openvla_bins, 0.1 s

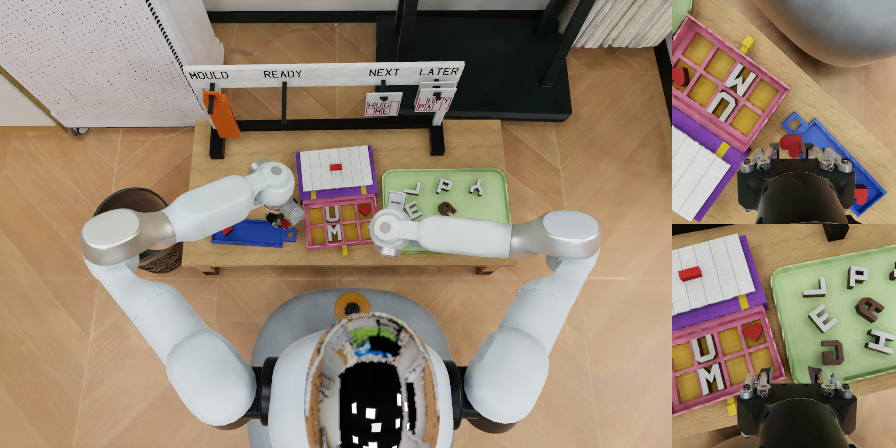R 141 18 1337, 7 2 100, 98 20 -8, 53. L -142 -7 1348, 1 28 96, -74 65 -19, 33. Camera 1584, -1 -29 -96

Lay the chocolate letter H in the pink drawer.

148 130 128 129 132 136 143 148 128 128 128 126 125 55
